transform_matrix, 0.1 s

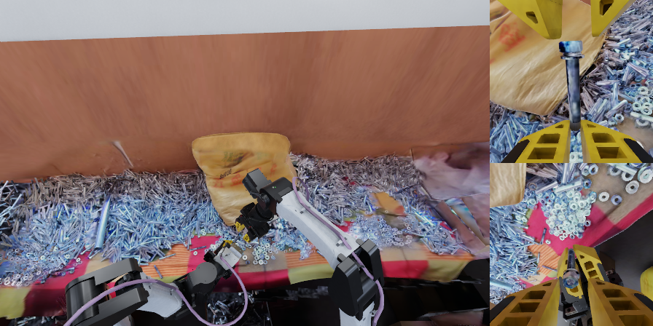R 295 1 487, -8 43 -90, -74 -63 -24, 23. L 281 41 421, 89 -41 -20, -45 -80 -39, 7. Camera -63 -19 1189, 69 3 -73, 6 -100 1
right matrix: 0.670 -0.739 -0.076 0.295 -0.646 -0.630 0.432 0.001 -0.366 -0.240 -0.899 0.487; gripper: 0.023
left matrix: 0.001 -0.453 0.891 0.281 -0.442 -0.800 -0.406 0.041 0.897 -0.394 -0.201 0.421; gripper: 0.007

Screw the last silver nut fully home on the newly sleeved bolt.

right matrix: 0.654 -0.755 -0.047 0.309 -0.665 -0.603 0.441 -0.019 -0.361 -0.257 -0.896 0.499
left matrix: 0.003 -0.463 0.886 0.276 -0.438 -0.797 -0.415 0.040 0.899 -0.387 -0.205 0.421; gripper: 0.000
